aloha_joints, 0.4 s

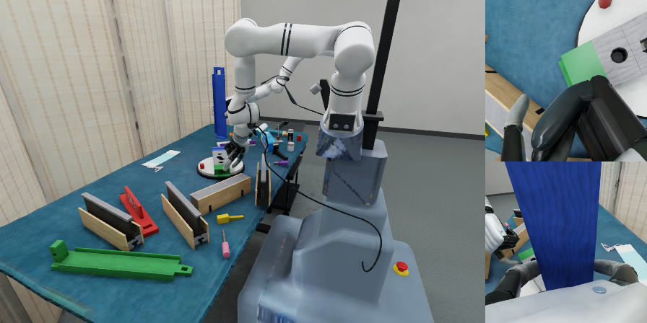R joints 62 -70 -1 -73 -60 36 63, 550 -175 212, 10 95 -30, 99 -13 -8, 60, tips -4 86 133, -14 136 153, -15 87 76, -34 79 72, -51 80 66. L joints -84 -79 15 -94 65 35 62, 390 85 68, 27 32 -91, 11 -95 -30, 95, tips 6 68 144, 16 153 150, 21 87 84, 37 78 73, 54 80 67. Camera 1 906 486, 34 -85 -40, -93 -37 -1
[-1.459, -1.387, 0.260, -1.646, 1.129, 0.604, 1.081, 0.91, 0.006, 0.068, 0.144, 0.016, 0.153, 0.150, 0.021, 0.087, 0.084, 0.037, 0.078, 0.073, 0.054, 0.080, 0.067, 1.081, -1.216, -0.021, -1.272, -1.042, 0.623, 1.096, 0.58, -0.004, 0.086, 0.133, -0.014, 0.136, 0.153, -0.015, 0.087, 0.076, -0.034, 0.079, 0.072, -0.051, 0.080, 0.066]

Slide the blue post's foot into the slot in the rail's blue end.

[-1.334, -1.408, 0.323, -1.491, 1.521, 0.743, 0.955, 0.90, 0.006, 0.068, 0.143, 0.017, 0.153, 0.150, 0.021, 0.087, 0.084, 0.037, 0.078, 0.072, 0.054, 0.080, 0.067, 1.081, -1.216, -0.021, -1.272, -1.042, 0.623, 1.096, 0.14, -0.004, 0.085, 0.134, -0.014, 0.135, 0.153, -0.015, 0.087, 0.076, -0.034, 0.079, 0.072, -0.051, 0.080, 0.066]
